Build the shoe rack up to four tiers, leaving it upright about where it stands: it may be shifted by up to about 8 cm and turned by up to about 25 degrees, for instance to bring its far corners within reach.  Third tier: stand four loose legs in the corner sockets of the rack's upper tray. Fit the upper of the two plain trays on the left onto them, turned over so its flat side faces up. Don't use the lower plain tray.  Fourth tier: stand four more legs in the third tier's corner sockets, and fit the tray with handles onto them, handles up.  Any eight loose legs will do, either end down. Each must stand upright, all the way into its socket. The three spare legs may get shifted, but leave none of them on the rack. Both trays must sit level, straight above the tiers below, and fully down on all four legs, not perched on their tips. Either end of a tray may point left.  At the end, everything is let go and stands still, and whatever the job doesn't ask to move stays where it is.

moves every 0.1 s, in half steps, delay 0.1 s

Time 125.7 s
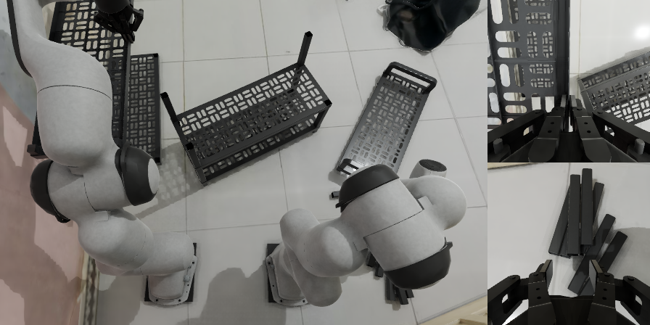C569 R644773284509586451402499481045e570632273 L422665402500600499599500510004e435633290

R498546478502506498500
R499538482
R497526488
R495518492
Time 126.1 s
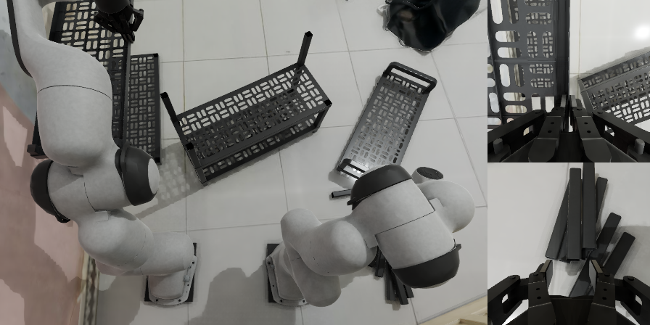C569 R645778281508587451402499481045e575633274 L422665402500600499599500510004e435633290

R495518492
R497522490
R497528486
R497530484
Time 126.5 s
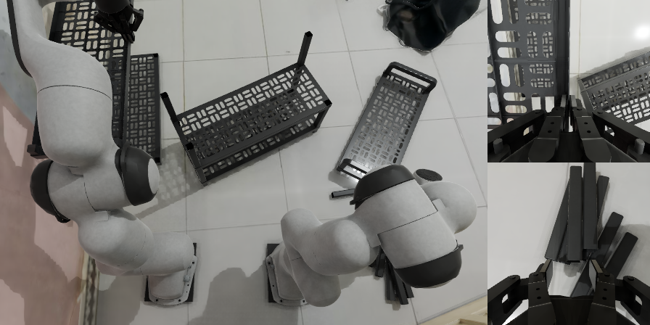C569 R645780280509587451402499481045e576634274 L422665402500600499599500510004e435633290

R497528486
R497526486
R497526488
R499524488
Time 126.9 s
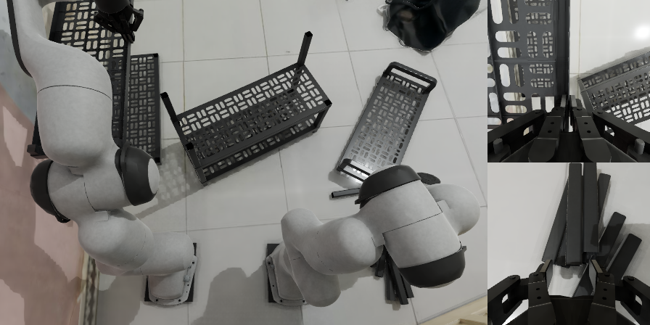C569 R645783278508587451402499481045e579634274 L422665402500600499599500510004e435633290

R499520492
R500516494
R500512496
R500508498
